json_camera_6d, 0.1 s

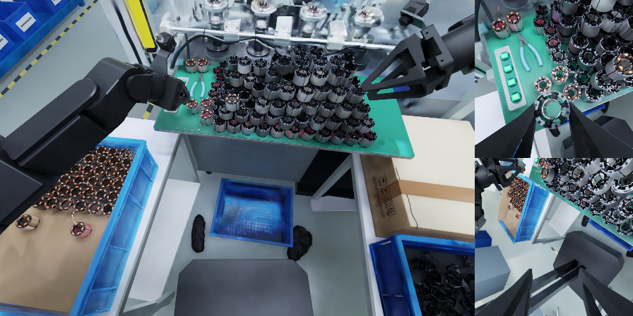R 234 -119 365, -73 32 60, 65 5 76, 51. L -142 -160 522, 33 -15 93, 87 43 -24, 36. Base. Camera 717, 0 -50 -87
{"right": {"position": [0.234, -0.119, 0.365], "rotation": [-0.213, -0.945, 0.248, 0.650, 0.052, 0.758], "gripper": 0.051}, "left": {"position": [-0.142, -0.160, 0.522], "rotation": [0.360, -0.893, -0.270, 0.871, 0.425, -0.245], "gripper": 0.036}, "base": [0.000, 0.000, 0.000]}

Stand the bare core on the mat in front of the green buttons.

{"right": {"position": [0.234, -0.119, 0.365], "rotation": [-0.213, -0.946, 0.245, 0.648, 0.051, 0.760], "gripper": 0.053}, "left": {"position": [-0.167, -0.156, 0.535], "rotation": [0.334, -0.904, -0.267, 0.892, 0.395, -0.222], "gripper": 0.032}, "base": [0.000, 0.000, 0.000]}
